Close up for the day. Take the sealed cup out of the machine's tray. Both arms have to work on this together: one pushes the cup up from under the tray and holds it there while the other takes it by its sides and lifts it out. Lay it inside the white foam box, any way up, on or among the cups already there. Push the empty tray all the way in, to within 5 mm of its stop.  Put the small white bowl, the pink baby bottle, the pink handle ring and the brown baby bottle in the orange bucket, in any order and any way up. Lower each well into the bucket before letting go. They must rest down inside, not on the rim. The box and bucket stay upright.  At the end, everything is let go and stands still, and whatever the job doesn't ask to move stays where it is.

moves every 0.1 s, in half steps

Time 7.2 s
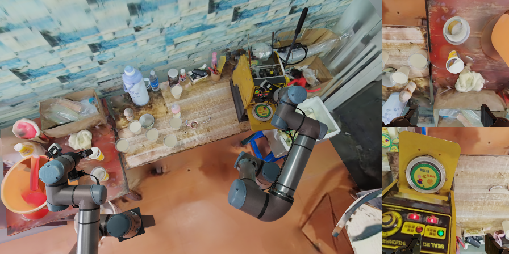C568 R599772405484587547406501467088 L359771324485586548406502467088

R511508498503494503500 L514502503501506504500
R522518497506490506500 L527506507503512510500
R547538493514478513500 L561512515506528519500
R567556489523468521500 L590518521507542528500
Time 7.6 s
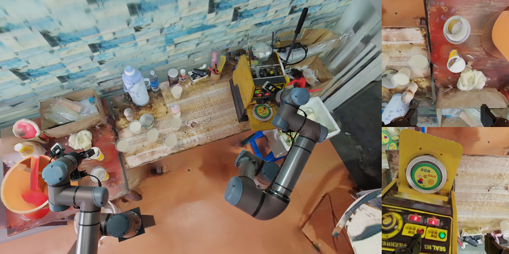C568 R601774405480585548407499463088 L362772325485585550404499472088

R591574487529458525500 L623524530510556537500
R580562490528464522500 L603520525510548531500
R593570488533460526500 L619524529511554536500
R573552491527470520500 L586518519510540527500
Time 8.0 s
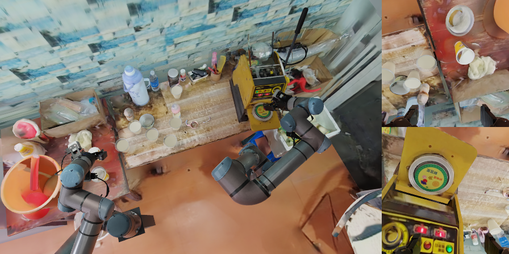C568 R611783403463577552415495447088 L375775328484581557401486493088

R589564488531462526500 L606522524510548533500
R605578485536454530500 L624524528512556538500
R621592481541446535500 L647530534514566545500
R635602477546440539500 L665532538515574550500
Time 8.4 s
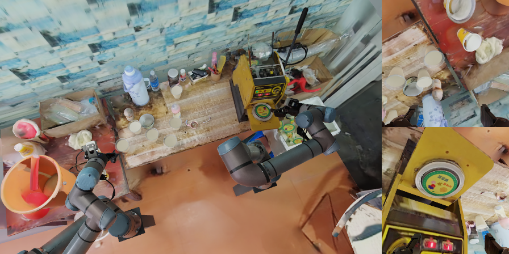C568 R621791402448567553425494434088 L387777331486577562404474510088

R631600476546440539500 L675534539515580554500
R625594476544444537500 L681534539517582555500
R603578478536454530500 L683534540516582556500
R584562485529462525500 L686534539517584555500
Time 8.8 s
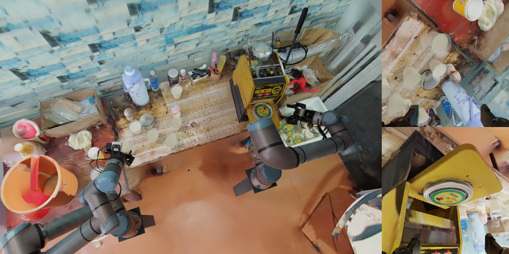C568 R638804399425547547446497416088 L411782336493569572424450541088

R555542489519476517500 L686536539516582556500
R534526493511484510500 L686536539516582556500
R518514496506492506500 L686538539516582556500
R510506497 L684538538517582555500
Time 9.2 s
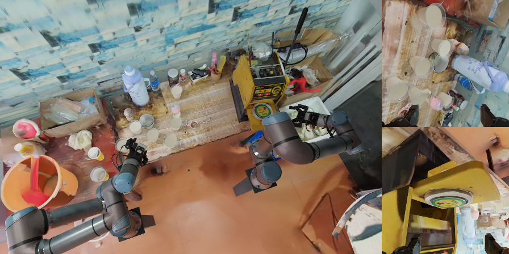C568 R643808398419539543453500412088 L433786341503564577455432558088

R504502499 L686540539519582555500
L685540541519582555500
L689542542520582558500
L690544545522580558500
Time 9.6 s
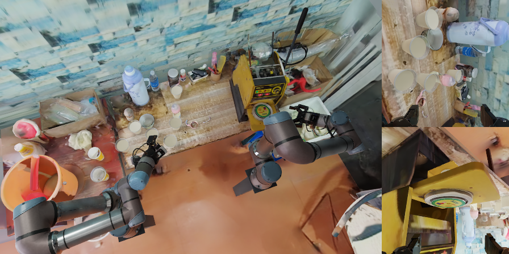C568 R643808398418539543454500411088 L453790345514560579488422562088

L693548548527580558500
L695550548530578559500
L698552552534576556500
L699554554537574557500
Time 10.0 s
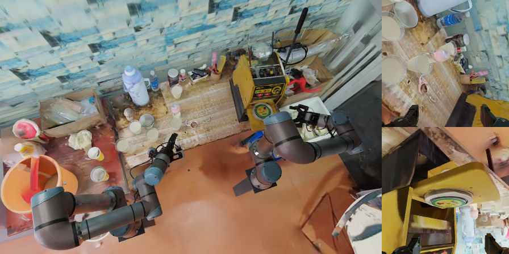C568 R644808398418539543454500411088 L479797352527556578532418548088

L702558557540574556500
L703560562542572555500
L704564564547570554500
L705566567549570553500
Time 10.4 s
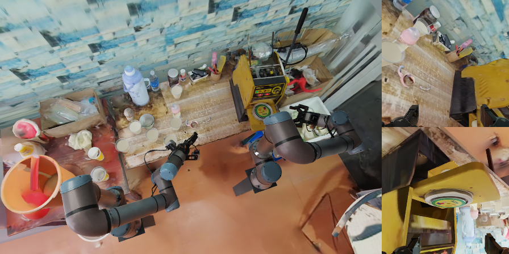C568 R644808398418539543454500411088 L503803359539551577561423519088

L705570569554568552495
L706572571556568551495
L706574571559566550493
L705576573560566548490
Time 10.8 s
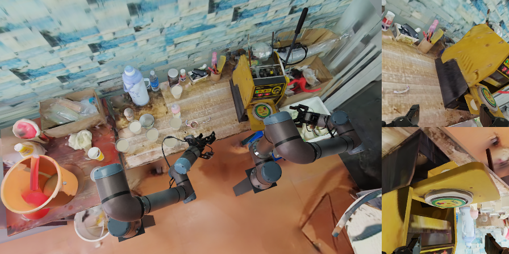C568 R644808398418539543454500411088 L529812367551543575577438483084

L707576574562564547494
L707578576563564545500
L707578576563564545500
L705578575563566545500
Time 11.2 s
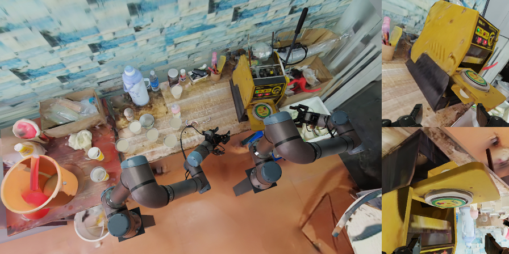C568 R644808398418539543454500411088 L551820375561536570578459453078

L693574571560562542500
L683570565558558539500
L649558554548548532500
L620548544538538526500
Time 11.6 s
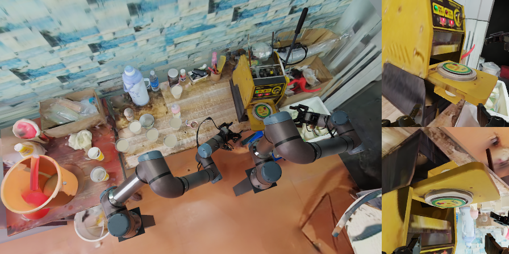C568 R644808398418539543454500411088 L576829384573532560566489426080

L579534529526526517500
L548522519515516512500
L526512511508508507500
L513506506503504503500
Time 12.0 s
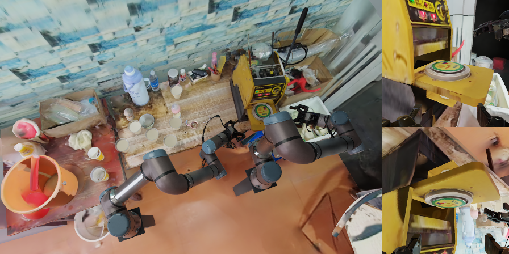C568 R644808398418539543454500411088 L583832387576531557560499420080

L505504504
L501502503
hold
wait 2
L507518509503500499500
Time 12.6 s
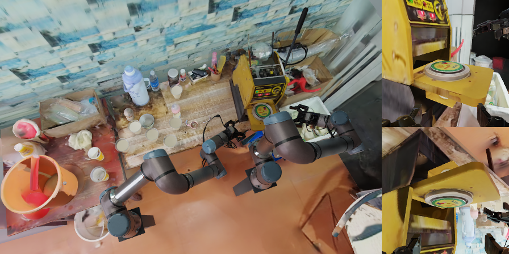C568 R644808398418539543454500411088 L584832387577531556559500419080

L516534514503500497500
L536570530507500492500
L553598542508500488500
L576608560509500486500
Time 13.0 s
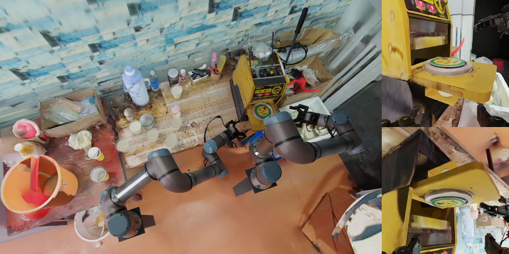C568 R644808398418539543454500411088 L586837389577529557559500419080

L593608573509500486500
L600586577508500490500
L602564578506500494500
L599544575
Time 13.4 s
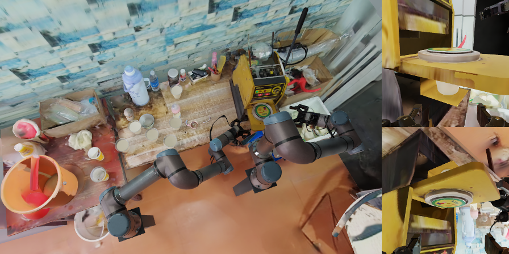C568 R644808398418539543454500411088 L599850399578523558559500419080

L596530571
L584520563501500498500
L574512555
L561508544
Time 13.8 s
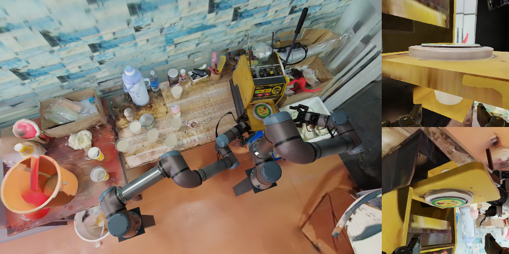C568 R644808398418539543454500411088 L609853406579522558559500419080

L549504536
L541502529
L533502528
L522502522501498498460
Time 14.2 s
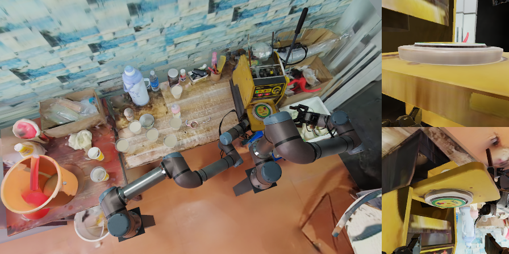C568 R644808398418539543454500411088 L616853411579521557559500419079

L514500515501498498460
L505500510500498500460
L502500507
L501500503500500500466
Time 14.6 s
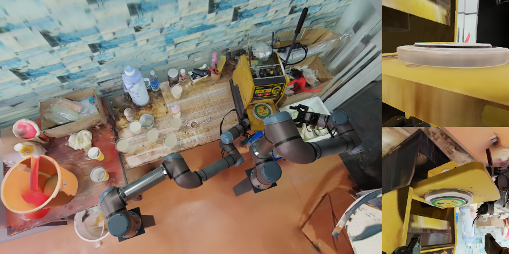C568 R644808398418539543454500411088 L617853412579521558559500420054

L500500500500500500482
R491514501 L500496494503500499486
R483526500 L498492487504500495486
R470540502 L498486480505500493486
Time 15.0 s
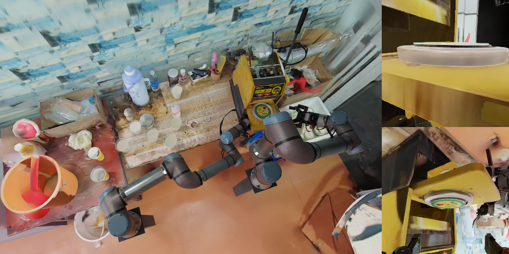C568 R643809398418539543454500411088 L617853412579520558559500420052

R461550501501500503500 L498480474507500492490
R456556504 L501474473508500490490
R453560503 L500468477509500486490
R453560503503500503500 L498464480511500487490
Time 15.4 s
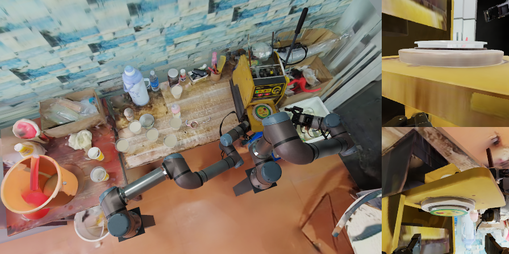C568 R638815398418538543454500411088 L617852409579516559559500419052

R450562504 L497464484511500487490
R453558503 L498466487511500487490
R454556503501500503500 L498468489509500486490
R467542503 L497472490509500486490
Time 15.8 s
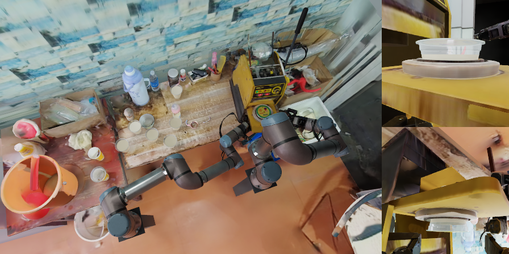C568 R633822398418537543454500411088 L616848408580510559559500419052

R478528501 L497474490509500486490
R487516500 L498478493508500490490
R494508500 L499484496505500491490
R497504501 L499490496504500495490
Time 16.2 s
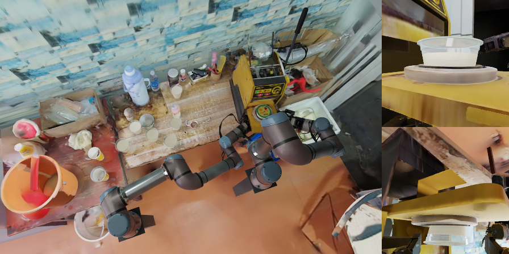C568 R630825399417536543454500411088 L616846407580504559559500419052

L501492496
L501494496
L501494498
L501496498
L501496498
L501496498
R486504510 L501496498
R473506518
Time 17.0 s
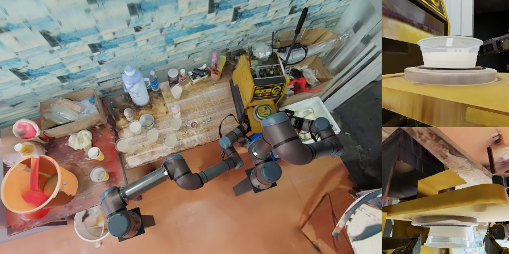C568 R630825399417536543454500411088 L616845407581503559559500419052

R459508526
R449506531
R447504530
R448502528
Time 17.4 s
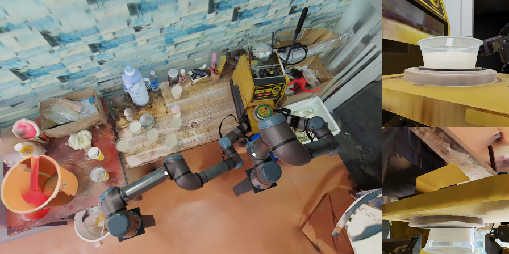C568 R624826402417536543454500411088 L616845407581503559559500419052

R451502525
R454500524
R456500523
R457500521
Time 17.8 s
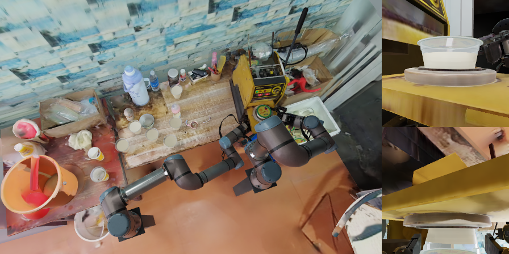C568 R619826406417536543454500411088 L616845407581503559559500419052

R467500516
R478500509
R487500506500500500474
R493500502500500500474
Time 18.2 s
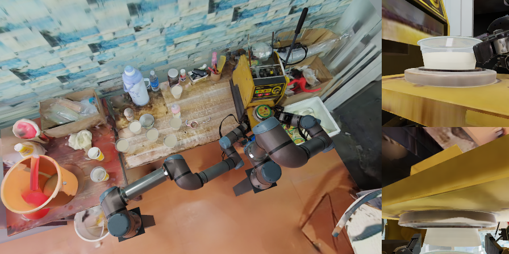C568 R616826407417536543454500411088 L616845407581503559559500419052

R497500501500500500474
hold
R498500499500500500481
R498500499500500500481
R498500499500500500481
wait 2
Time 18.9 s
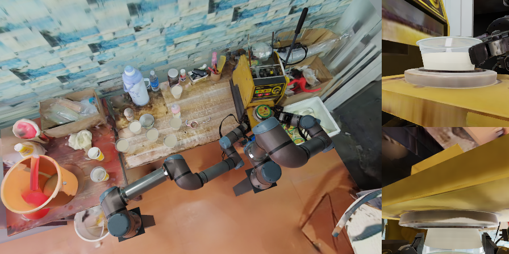C568 R616827407417536543453500411081 L616845407581503559559500419052

L500502500500500500527
R498498499 L500502500500500500527
R498490499 L500502500500500500527
R498480499 L500502500500500500527
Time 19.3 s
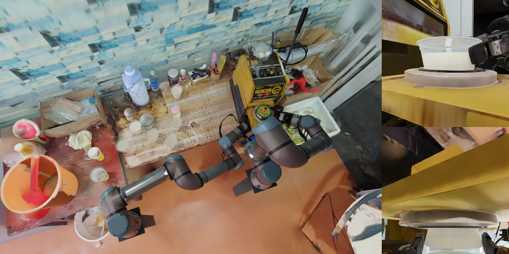C568 R616826407417536543453500412081 L616845407581503559559500419062

R499466497 L492508493499500502524
R499454497 L483514488497500501508
R499436497 L470520477497500503500
R501420498 L458518469497500503500
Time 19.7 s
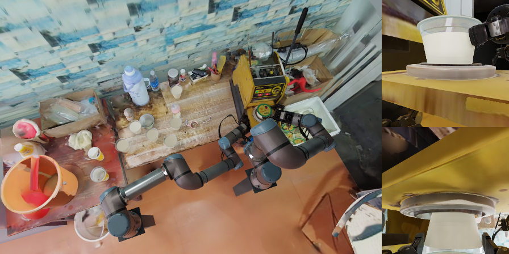C568 R615821407417536543454500411081 L614847406581504559559500419078

R501406496 L432514447495500507500
R501398496 L408508430493500508500
R513398494 L374494406492500512500
R524402491499502497490 L346484388488500515500
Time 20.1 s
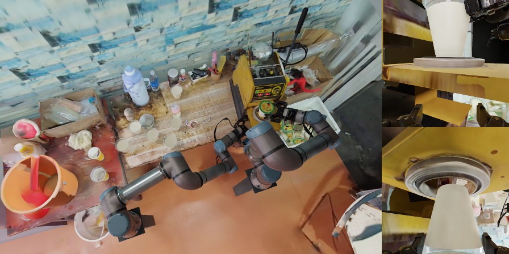C568 R616810407417536543454500411081 L605849398580509559559500419078

R555426487496506492490 L334452379481500523500
R584448485492510487490 L329424375476500534500
R627470481488516481490 L336388382468498544500
R663484476485520476490 L344364389460498554500
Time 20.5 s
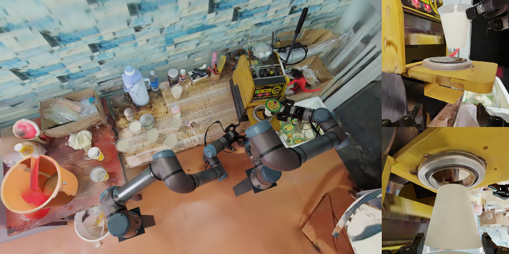C568 R625803405421541545450499413081 L586840384578524557559500419078

R694502478478526471490 L335358409456496559500
R712518480473530467490 L323360424452492564500
R719542491464536464490 L299388456454486560500
R722562501458542462490 L281414484457480557500
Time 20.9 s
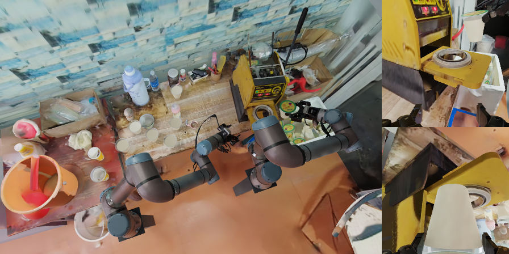C568 R646804403430553548442498419081 L569825376569550553561500420078

R715588515449546459490 L267446512463476553500
R707608527444552460490 L262470534466472550500
R699622535440554460490 L259486548469470546500
R692632543438556459490 L259494554472468545500
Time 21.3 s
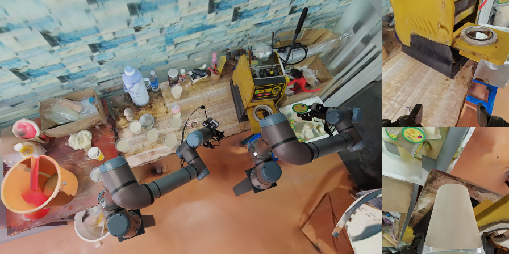C568 R674817406453576544425491435081 L538819379547573549569503428078

R689636546436558459490 L260500559472468543500
R689638548434558458490 L259506560473466541500
R686640550434558458490 L261516561471466541485
R686640550434558458490 L263522562470466538485
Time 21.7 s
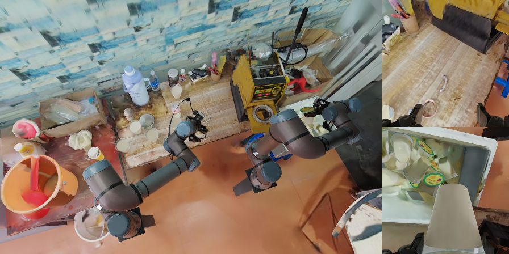C568 R696834411475593529410490457081 L510821386527586544577508437078

R674632548439554462490 L265536561468464538469
R663622544443550463490 L268546559466464537469
R634600536454542469490 L268554557465464534466
R608580529462534474490 L270560558465464534474
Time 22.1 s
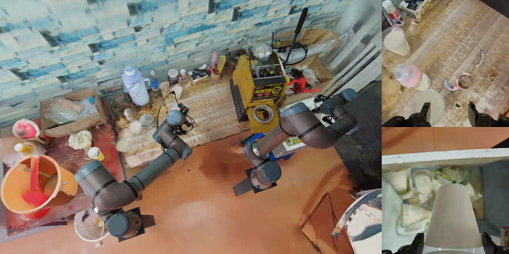C568 R715850416494599508402496478081 L482826394507594534584513448052

R572552519474522483490 L270564558463462534480
R545532511485514488490 L272564559464462532489
R525516507491508495490 L289560554465464528493
R513506505 L303558548467466527500
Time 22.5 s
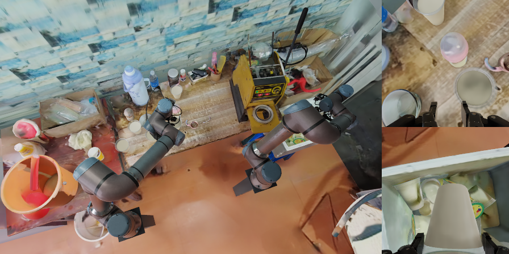C568 R722855418499600500401499486081 L455833401490598519589518459037

R508502503 L341566538469470523500
L374576528472472520500
L413582519475476517500
L444582510480480514500
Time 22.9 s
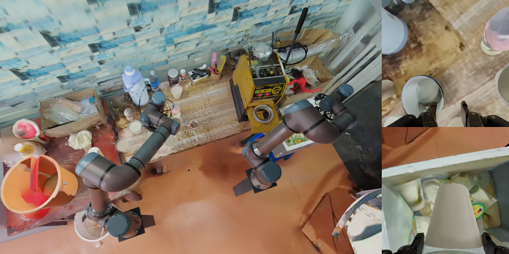C568 R723855418500600500401500487081 L439842405480598506592521467036

L466562505486486510500
L482542502492492506500
L491524501495496502500
L495512502
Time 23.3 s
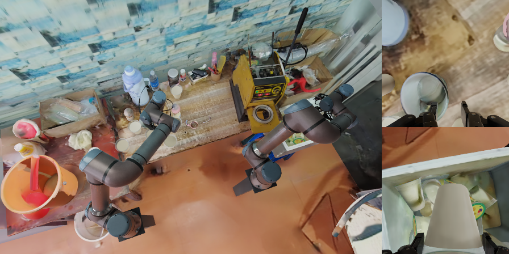C568 R723855418500600500401500487081 L436848405477597500593522470036

L497506501
hold
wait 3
R500518500 L494514498
R499534502 L489528496
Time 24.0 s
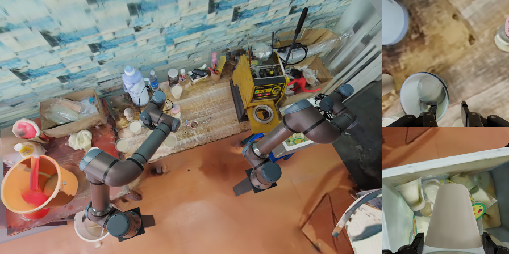C568 R723855418500600500401500487081 L436849405477597500593522470036

R499576502 L481554493
R497612503500498500490 L474578491
R496652505 L473584493
R496684505 L475582493
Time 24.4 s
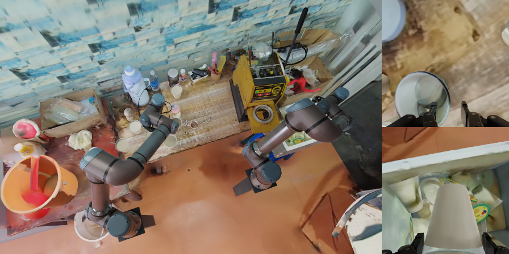C568 R723867419500600500401500486081 L433856404477597500593522470036

R496696505 L480572495
R496698505 L484562497
R497672503 L488544498
R497646503 L492528499
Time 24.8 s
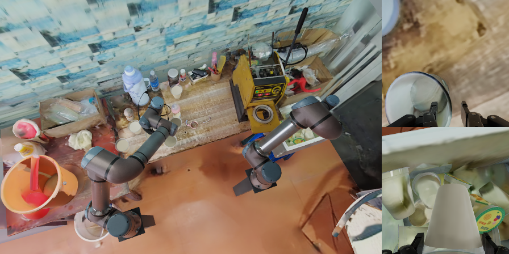C568 R723889419500600500401500486081 L431864404477597500593522470036

R497612501 L494516500502500501464
R497586501 L496510499502500501464
R498556499 L498506499502500501464
R498534499 L498504499
